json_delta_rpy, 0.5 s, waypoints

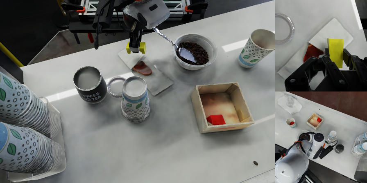R 334 9 74, -9 -4 -100, -99 12 8, 30. Camera 745 21 532, -46 -1 -89, 0 100 -2

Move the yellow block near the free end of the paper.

{"arm": {"position": {"x": 85.2, "y": 33.9, "z": 19.7}, "rotation": {"roll": -7.2, "pitch": 1.3, "yaw": 27.5}, "grip": 0.14}}
